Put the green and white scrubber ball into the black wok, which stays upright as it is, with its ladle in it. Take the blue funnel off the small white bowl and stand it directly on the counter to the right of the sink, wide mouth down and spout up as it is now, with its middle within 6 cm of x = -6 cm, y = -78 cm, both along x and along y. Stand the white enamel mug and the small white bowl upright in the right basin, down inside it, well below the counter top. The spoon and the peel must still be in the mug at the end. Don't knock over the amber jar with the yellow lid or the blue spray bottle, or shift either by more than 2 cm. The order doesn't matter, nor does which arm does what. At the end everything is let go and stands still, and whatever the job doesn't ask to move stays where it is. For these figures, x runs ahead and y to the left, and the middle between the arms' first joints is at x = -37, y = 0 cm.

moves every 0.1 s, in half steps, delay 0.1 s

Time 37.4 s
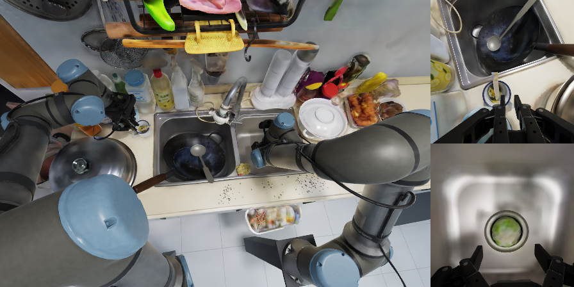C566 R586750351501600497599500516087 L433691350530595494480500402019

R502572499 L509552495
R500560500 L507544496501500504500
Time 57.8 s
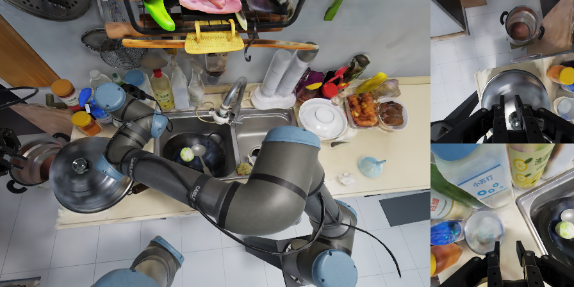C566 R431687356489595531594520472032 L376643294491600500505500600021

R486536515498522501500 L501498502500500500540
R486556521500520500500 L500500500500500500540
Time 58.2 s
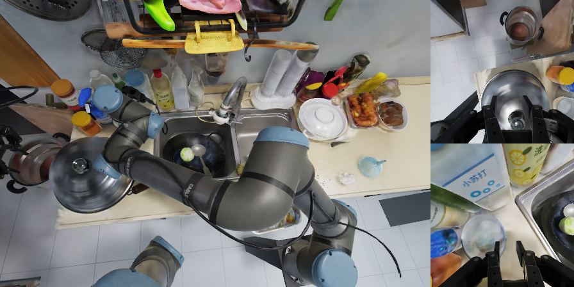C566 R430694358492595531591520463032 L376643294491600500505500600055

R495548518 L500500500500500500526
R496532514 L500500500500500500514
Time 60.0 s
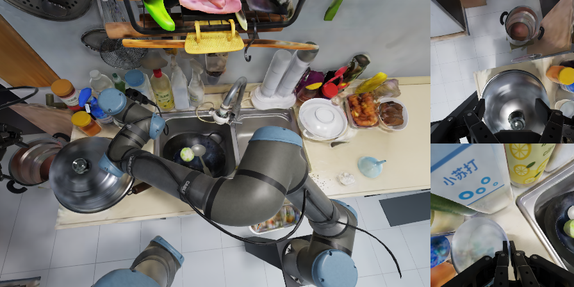C566 R431697361493595531591519462006 L376643294491600500505500600087

R539416478
R525448486
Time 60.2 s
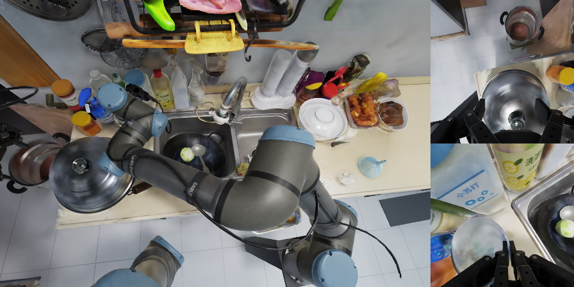C566 R434689359493595531591519462006 L376643294491600500505500600087

R508474493
R498496499
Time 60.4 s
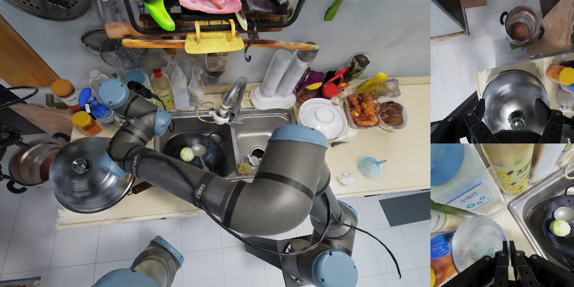C566 R437685358493595531591519462006 L376643294491600500505500600087

R498498499
R498498499
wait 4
R530498481
R561496460
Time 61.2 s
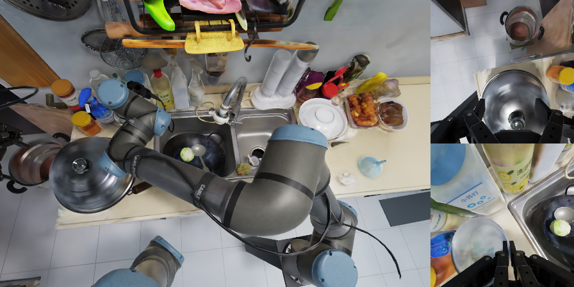C566 R437685357493595531591520462006 L376643294491600500505500600087

R601494434
R617492425
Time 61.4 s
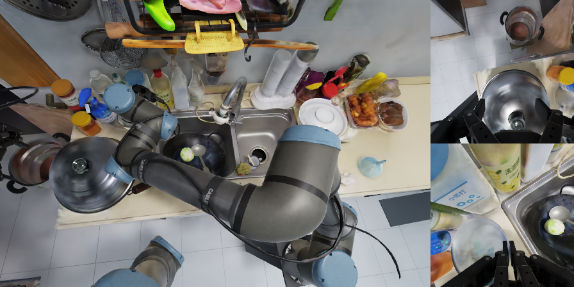C566 R443685353493595531591520462006 L376643294491600500505500600087

R633494416
R635494415
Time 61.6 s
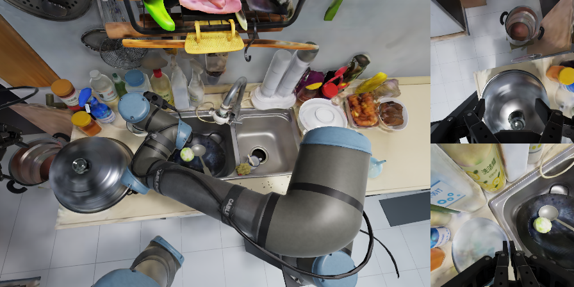C566 R455684346493595531591519462006 L376643294491600500505500600087

R639498420
R640498424500504500494
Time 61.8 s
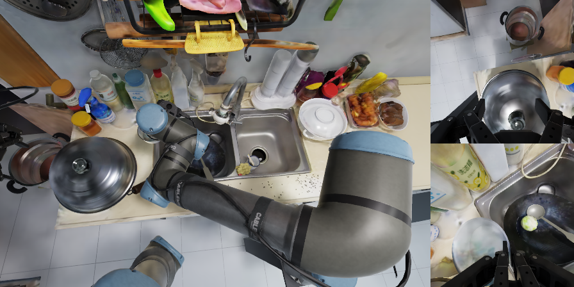C566 R467684338493595531591520462006 L376643294491600500505500600087

R643500435
R646504439500508500494
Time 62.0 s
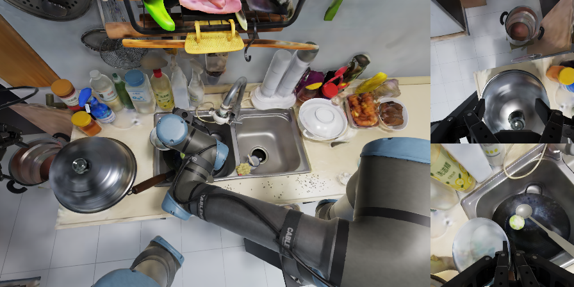C566 R480684331493595531590520461006 L376643294491600500505500600087

R652508452500508500494
R655508461500512500494
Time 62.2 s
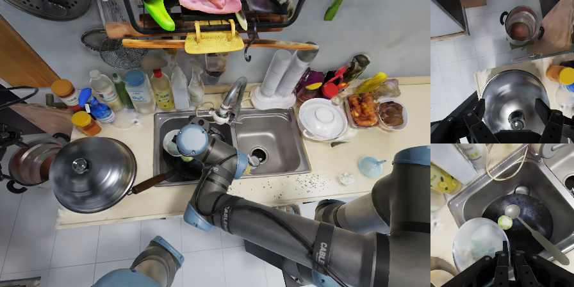C566 R493684326494595532589520460006 L376643294491600500505500600087

R658514477500512500494
R659516487500514500494
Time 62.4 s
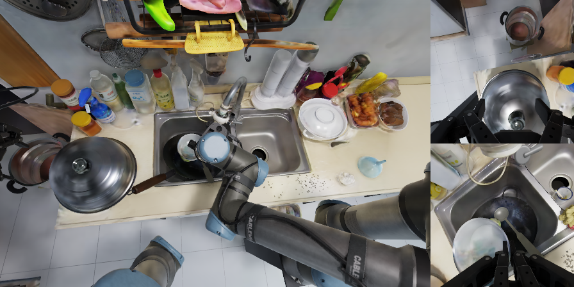C566 R508685322495595532588520456006 L376643294491600500505500600087

R660522504501516502494
R658522512501516502494
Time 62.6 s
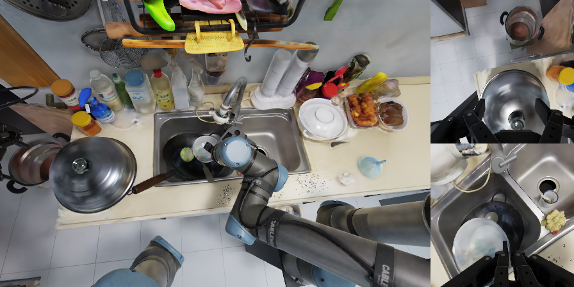C566 R522687322496595532586520452006 L376643294491600500505500600087

R654528531501516502494
R651528542501516502494
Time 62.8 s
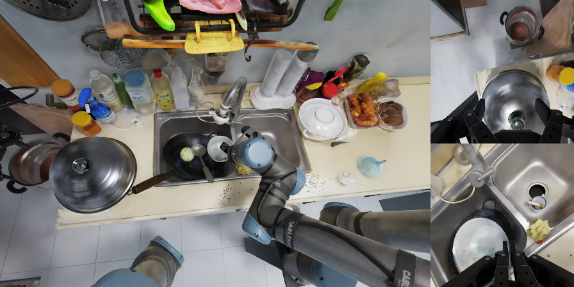C566 R536689323497595533583521448006 L376643294491600500505500600087

R648532560501514502494
R642530568503512503494
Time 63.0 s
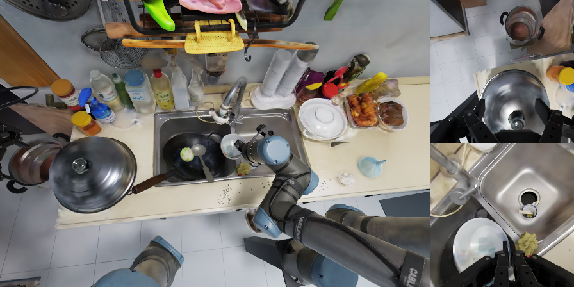C566 R550691328498594533580521444006 L376643294491600500505500600087

R628540578503510503494
R619548581503510503494
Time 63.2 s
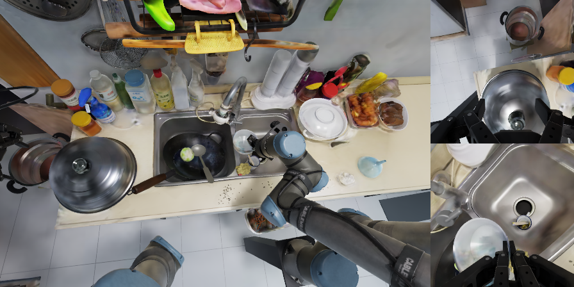C566 R563694334498594534578523441006 L376643294491600500505500600087

R594576576501508504494
R576596571501506504494
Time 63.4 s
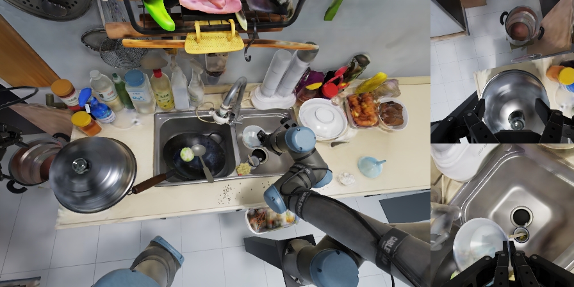C566 R573699342498594535576524439006 L376643294491600500505500600087

R545628557
R530642549500504500494
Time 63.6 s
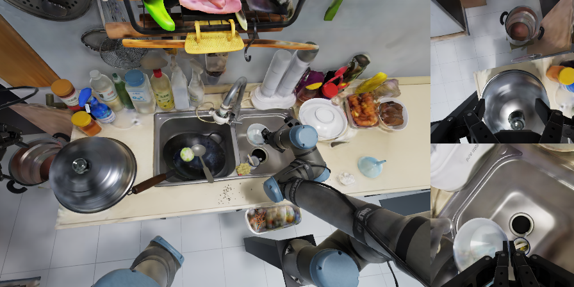C566 R579708348497593536574526438006 L376643294491600500505500600087

R506648534
R500642527
